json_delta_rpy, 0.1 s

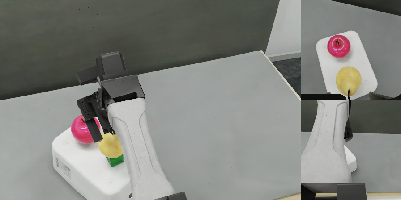R 274 -90 237, 54 -9 -84, -12 -99 3, 74. Camera -241 175 961, 56 -40 -73, -59 -81 0

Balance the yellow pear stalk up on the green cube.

{"arm": {"position": {"x": -12.3, "y": 1.0, "z": 5.3}, "rotation": {"roll": 0.1, "pitch": 0.7, "yaw": -0.1}}}
